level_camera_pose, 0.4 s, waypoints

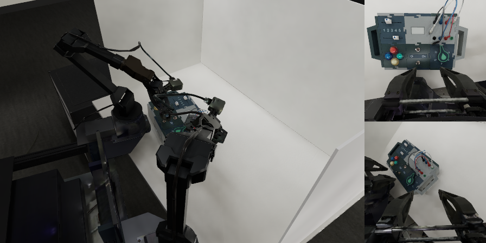R 76 744 694, -6 80 59, 91 29 -30, 68. L -73 774 835, 24 96 12, 41 1 -91, 66. Camera 945, 0 70 71, 100 0 0
R519686424494580559591529470068 L482694459524596512541501409066

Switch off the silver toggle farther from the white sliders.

L483692459525596512541501409068
